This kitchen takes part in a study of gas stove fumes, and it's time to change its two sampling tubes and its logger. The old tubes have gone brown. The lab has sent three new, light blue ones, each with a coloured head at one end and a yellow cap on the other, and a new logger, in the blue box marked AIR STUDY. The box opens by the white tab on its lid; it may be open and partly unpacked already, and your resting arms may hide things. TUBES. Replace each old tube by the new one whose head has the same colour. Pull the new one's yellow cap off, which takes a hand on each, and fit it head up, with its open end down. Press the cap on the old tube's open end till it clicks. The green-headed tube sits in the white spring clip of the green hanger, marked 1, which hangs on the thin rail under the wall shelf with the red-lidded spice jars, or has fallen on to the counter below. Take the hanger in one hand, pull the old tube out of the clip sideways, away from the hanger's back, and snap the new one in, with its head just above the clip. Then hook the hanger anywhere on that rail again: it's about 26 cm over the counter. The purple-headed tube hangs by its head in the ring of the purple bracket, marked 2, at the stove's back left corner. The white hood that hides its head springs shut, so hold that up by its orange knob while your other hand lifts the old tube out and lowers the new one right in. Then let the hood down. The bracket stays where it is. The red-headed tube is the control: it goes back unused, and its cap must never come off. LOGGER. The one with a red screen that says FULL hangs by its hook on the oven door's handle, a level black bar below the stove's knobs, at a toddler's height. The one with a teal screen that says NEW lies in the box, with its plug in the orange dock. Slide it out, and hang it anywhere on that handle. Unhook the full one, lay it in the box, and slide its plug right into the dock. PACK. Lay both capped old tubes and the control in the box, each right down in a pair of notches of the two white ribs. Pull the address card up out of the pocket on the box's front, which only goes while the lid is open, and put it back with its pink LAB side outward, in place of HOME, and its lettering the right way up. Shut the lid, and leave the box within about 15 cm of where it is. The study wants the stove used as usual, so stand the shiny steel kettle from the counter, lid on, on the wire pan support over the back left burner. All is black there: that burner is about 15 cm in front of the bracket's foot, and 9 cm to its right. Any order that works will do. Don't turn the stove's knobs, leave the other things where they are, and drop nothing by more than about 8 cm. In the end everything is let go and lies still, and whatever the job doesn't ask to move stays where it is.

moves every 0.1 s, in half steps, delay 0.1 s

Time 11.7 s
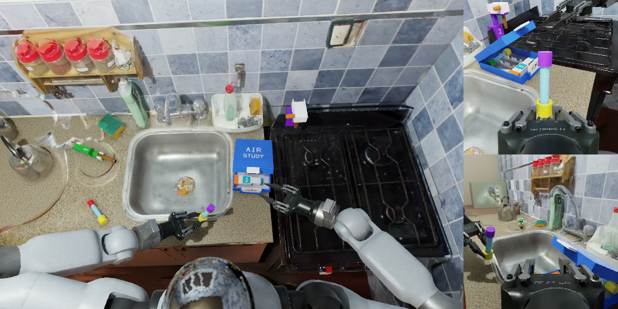C564 R516748333415523546548500588041e628702228 L470767315573554542546506412026e353663260

R461508448503488510500 L549498485510494473490
R467510454504490508500 L539500486505494476490
R467512454502490506500 L539502490505494476490
R461510448504488508500 L545502491510494475490
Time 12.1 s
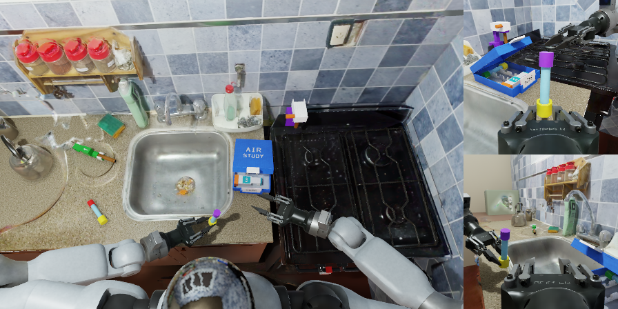C564 R509750324410517541541500591041e628700230 L479766313580538547550503413026e348682260

R465508454504488506500 L543504491508494474490e525540612
R474510464502492504500 L540520494503498484490e535534618
R480506473502494504500e503496518 L528532504
R483506475500494504500 L522528507500500498490
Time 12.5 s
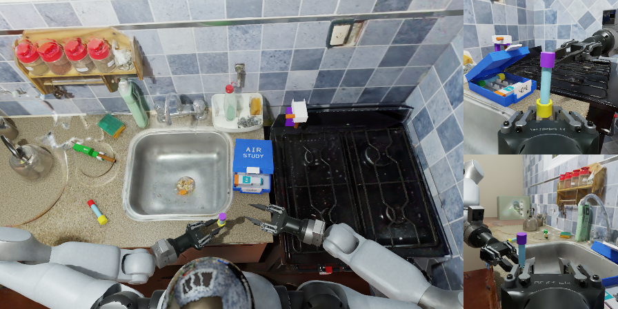C564 R503751316407512535536500593041e629698235 L487769313582527551553501415026e353689276

R487502483 L518522507
R489502487502496502500 L514516507502500498490
R491500487 L512512507e525508544
R493504490 L510512505e527504544
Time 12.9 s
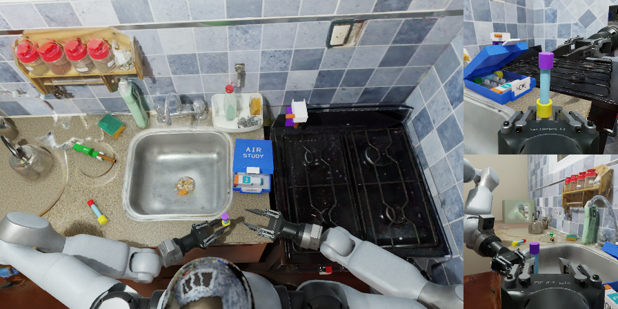C564 R501751313406510533533500594041e630697238 L490773314582525551553501415027e357693286

R494502494500498502500 L510512503
R493500490 L508512504500500498490
R494504492500496500500 L510512505
R496502496 L506508504e519504525
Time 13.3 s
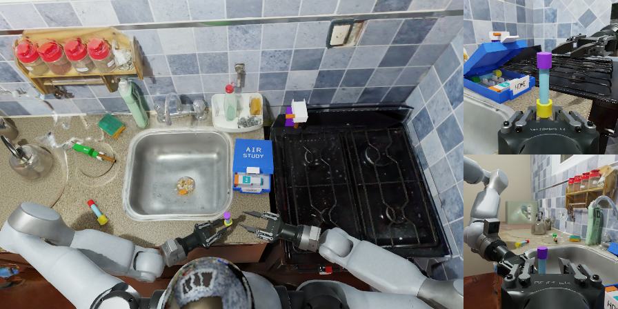C564 R499751311405509531532500595041e630696241 L491775315582525551553500415027e361694291

L502500502e513496519
L500500500
hold
hold
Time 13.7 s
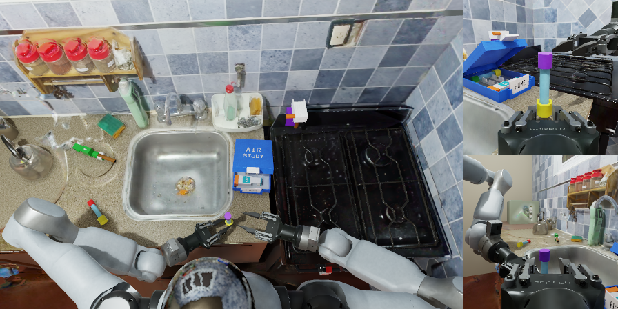C564 R499752312406508532532500595041e629692249 L492775315582525551553500415027e363695294

hold
R482504505
R465508508502500498500
R458512497
R464508494
R478502495e494504526
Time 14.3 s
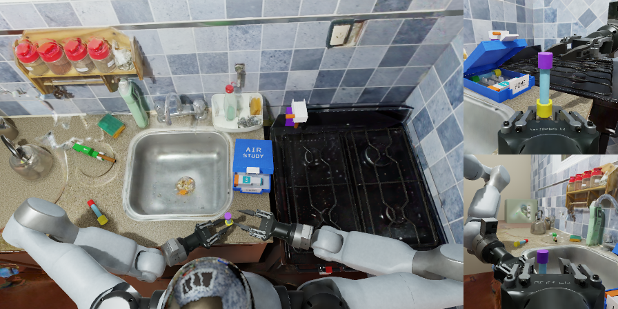C564 R493753313406510532532499595041e628688262 L492775315582525551553500415027e363695294

R484500497e497512510
R486498503
R482500503
R482500501
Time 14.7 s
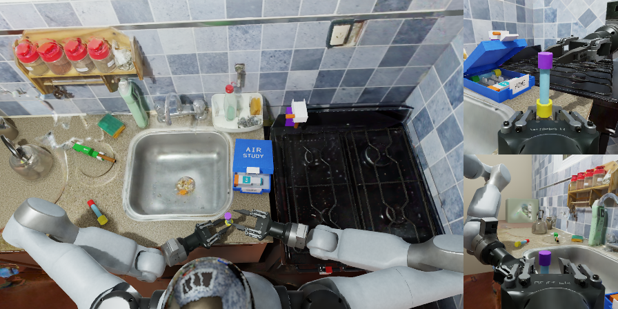C564 R490754314406510532532499595041e627688268 L492775315582525551553500415027e363695294

R484500501e497512514
R484500501e498514508
R488498503
R494500500
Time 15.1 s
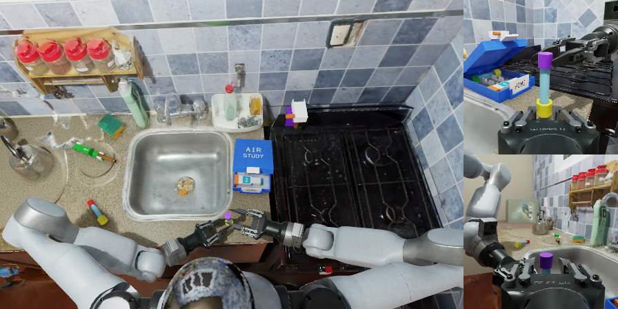C564 R487754314405509531531499595041e626690271 L492775315582525551553500415027e363695294

R498500500
hold
hold
R498498500500500500460
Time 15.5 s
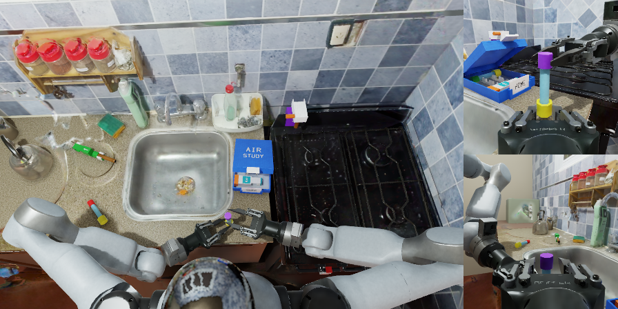C564 R487754314405509531531499595041e626690272 L492775315582525551553500415027e363695294

R498500500500500500460
R498500500500500500470
R500500498500500500478
R500500498500500500478
